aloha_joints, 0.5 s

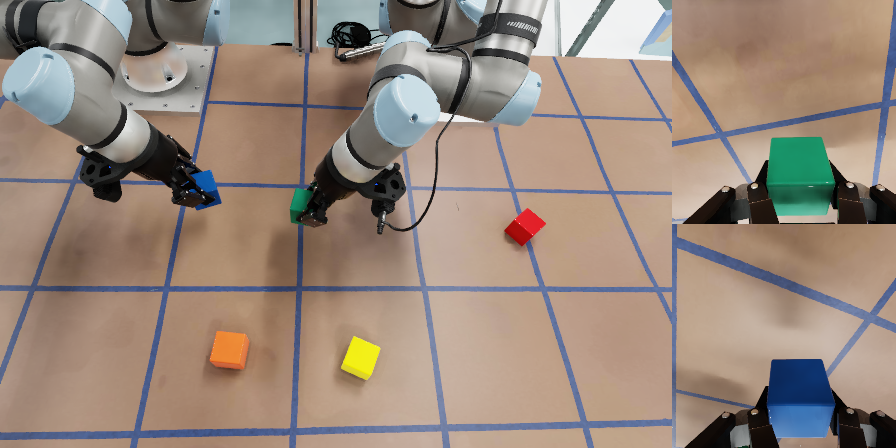R joints 84 -87 127 -120 -68 60, 394 -180 97, -15 39 -91, -93 -37 0, 48. L joints -105 -105 -117 -46 65 -92, 430 8 94, -9 -41 -91, 98 -21 0, 49. Camera 816 17 706, -50 7 -86, 2 100 6
[-1.825, -1.838, -2.047, -0.807, 1.135, -1.612, 0.55, 1.468, -1.518, 2.222, -2.086, -1.194, 1.051, 0.55]

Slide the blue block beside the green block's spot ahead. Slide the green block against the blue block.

[-1.760, -1.905, -2.125, -0.593, 1.142, -1.782, 0.10, 1.741, -1.298, 2.122, -2.482, -1.147, 1.736, 0.09]
